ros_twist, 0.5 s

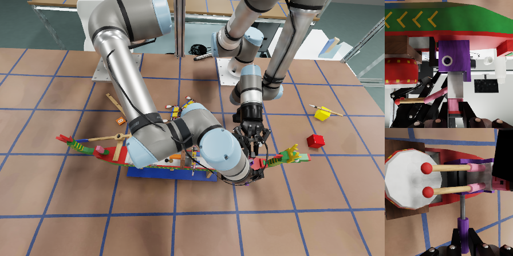R 697 242 144, 2 50 -87, 6 87 50, 13. L 618 261 197, 96 -7 -27, 7 100 -1, 18. Camera 816 17 706, -50 7 -86, 2 100 6

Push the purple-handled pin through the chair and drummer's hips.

right_twist: {linear: {x: -0.009, y: 0.000, z: 0.000}, angular: {x: 0.00, y: 0.00, z: 0.00}}
right_gripper: {position: 0.000}
left_twist: {linear: {x: 0.000, y: 0.000, z: 0.000}, angular: {x: 0.00, y: 0.00, z: 0.00}}
left_gripper: {position: 0.000}
